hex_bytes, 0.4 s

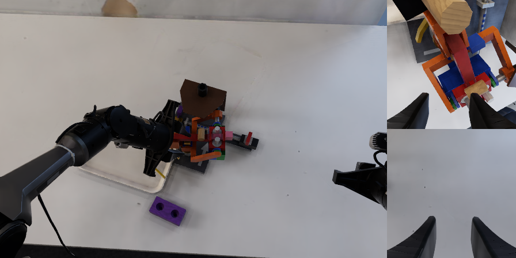R 316 626 209, 12 79 60, 99 -2 -17, 32. L -42 734 312, 54 82 17, 33 -40 85, 38. Camera 873, -2 90 43, 100 2 0

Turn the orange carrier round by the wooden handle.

800800800800800800B0C83977179F88C8FBB559EB
